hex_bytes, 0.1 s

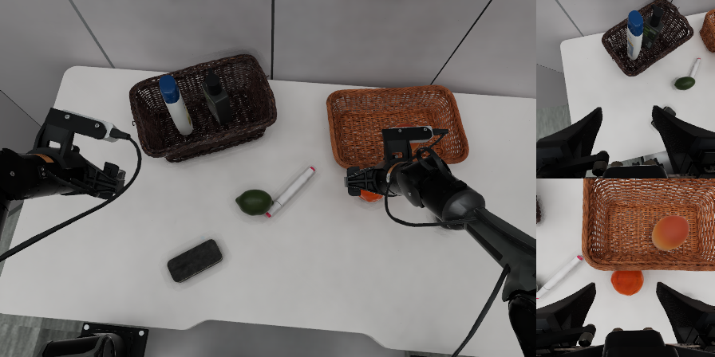R 222 762 287, -3 93 36, 100 1 8, 99. L -287 619 248, 11 90 41, 96 0 -27, 81. Camera 855, 0 94 35, 100 0 0

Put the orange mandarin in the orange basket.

7DF8008A680080080001C80080080080080080030A
